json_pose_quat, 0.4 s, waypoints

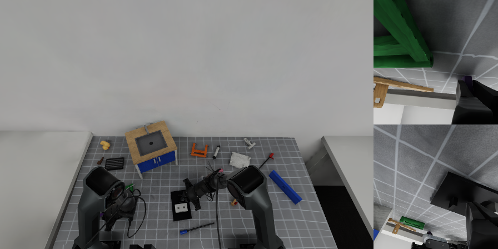R 232 -8 21, -3 58 -82, -89 -40 -24, 0. L 154 347 21, 0 70 -71, -100 -2 -2, 10. Camera -78 -27 965, 63 1 -78, 1 -100 0
{"right": {"position": [0.232, -0.008, 0.021], "rotation": [0.250, -0.818, 0.489, 0.170], "gripper": 0.000}, "left": {"position": [0.154, 0.347, 0.021], "rotation": [0.273, -0.665, 0.643, 0.263], "gripper": 0.010}}

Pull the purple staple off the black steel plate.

{"right": {"position": [0.232, -0.010, 0.015], "rotation": [0.239, -0.821, 0.491, 0.165]}, "left": {"position": [0.152, 0.349, 0.018], "rotation": [0.273, -0.662, 0.643, 0.272], "gripper": 0.000}}
